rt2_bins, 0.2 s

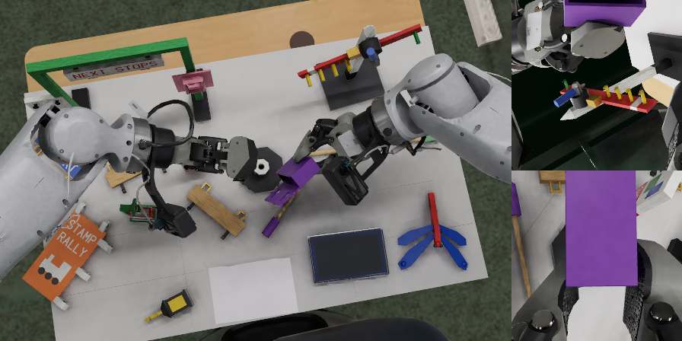R 397 -81 176, -16 81 -56, 78 46 43, 26. L 405 22 249, -19 -85 -48, 25 43 -87, 79. Camera 225 27 1186, 17 -3 -99, -17 -98 0

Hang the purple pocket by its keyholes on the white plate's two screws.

0 130 143 136 130 122 142 247 124 137 129 135 129 113 91
